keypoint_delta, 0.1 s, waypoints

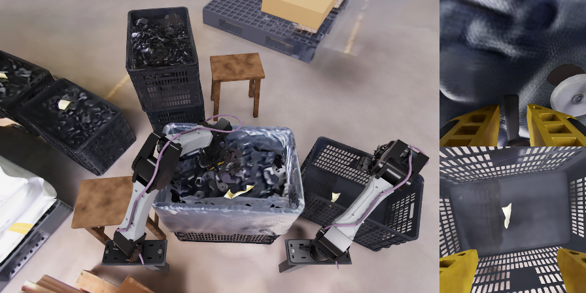R 694 1052 505, 22 95 22, 82 -6 -56, 73. L -22 927 481, 8 100 2, 86 -8 50, 24. Camera 1464, 0 85 52, 100 0 0

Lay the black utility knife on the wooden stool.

R500501500495499502503500498 L498505499484500491516498510
